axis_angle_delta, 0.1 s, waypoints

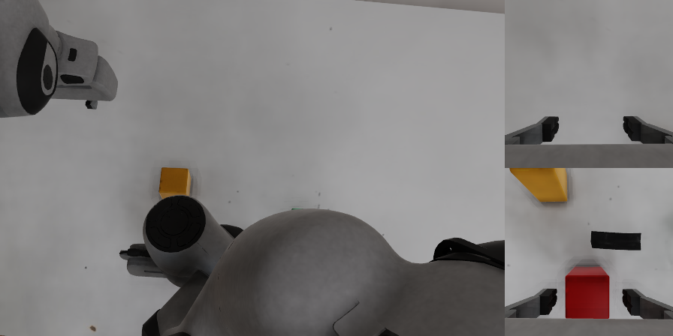R 298 34 48, -1 0 -100, -2 -100 0, 77. L 569 283 107, -1 0 -100, 0 -100 0, 77. Camera 140 -59 898, 38 2 -93, 5 -100 0

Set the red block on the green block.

right position: 0.1 0.2 -1.7; rotation: -0.45 -0.88 -0.18 0.4; gripper: 7.7
left position: 0.0 0.0 0.0; rotation: 0.29 -0.51 0.81 0.6; gripper: 7.8
